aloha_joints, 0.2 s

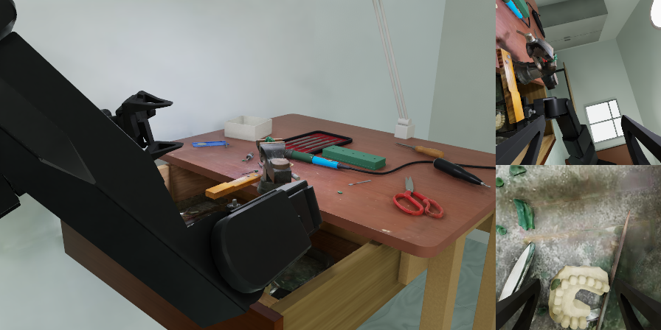R joints -37 20 35 -58 -13 67 45, 471 -135 -129, 7 37 -93, 100 -9 4, 81. L joints 9 -2 -1 102 93 8 -55, 447 63 128, 54 -83 14, -22 1 97, 84. Camera -75 -667 352, 67 67 -33, 71 -71 0
[0.159, -0.034, -0.020, 1.778, 1.621, 0.141, -0.962, 0.84, -0.643, 0.349, 0.610, -1.006, -0.221, 1.171, 0.791, 0.81]

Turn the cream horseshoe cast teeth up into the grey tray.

[0.159, -0.034, -0.020, 1.778, 1.621, 0.141, -0.962, 0.85, -0.634, 0.370, 0.582, -1.064, -0.322, 1.188, 0.899, 0.82]
